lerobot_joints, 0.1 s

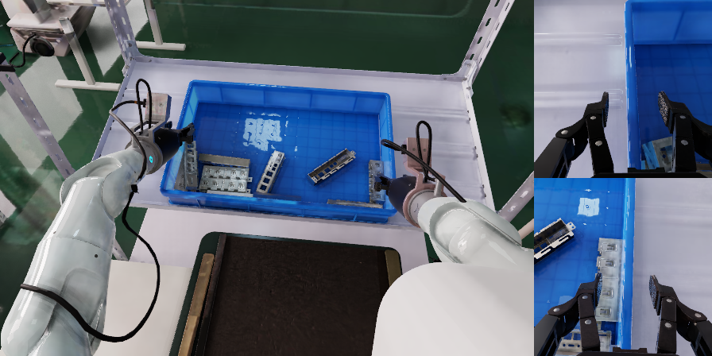R joints 99 -72 -71 77 -150 -68 149, 718 -117 367, 78 4 -63, 5 -100 0, 50. L joints -94 57 47 -35 120 30 -85, 802 404 380, 88 4 -47, 4 -100 -1, 50. Camera 125 86 1062, 62 9 -78, 14 -99 0
{"right_j1.pos": 98.8, "right_j2.pos": -72.1, "right_j3.pos": -70.7, "right_j4.pos": 76.8, "right_j5.pos": -149.8, "right_j6.pos": -67.7, "right_j7.pos": 149.1, "right_grip.pos": 51, "left_j1.pos": -94.2, "left_j2.pos": 56.8, "left_j3.pos": 47.0, "left_j4.pos": -34.9, "left_j5.pos": 120.2, "left_j6.pos": 30.0, "left_j7.pos": -84.9, "left_grip.pos": 51}

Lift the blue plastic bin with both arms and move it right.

{"right_j1.pos": 98.1, "right_j2.pos": -72.1, "right_j3.pos": -70.8, "right_j4.pos": 76.2, "right_j5.pos": -150.4, "right_j6.pos": -66.8, "right_j7.pos": 149.2, "right_grip.pos": 50, "left_j1.pos": -93.8, "left_j2.pos": 57.4, "left_j3.pos": 46.7, "left_j4.pos": -33.3, "left_j5.pos": 118.7, "left_j6.pos": 29.0, "left_j7.pos": -82.8, "left_grip.pos": 50}
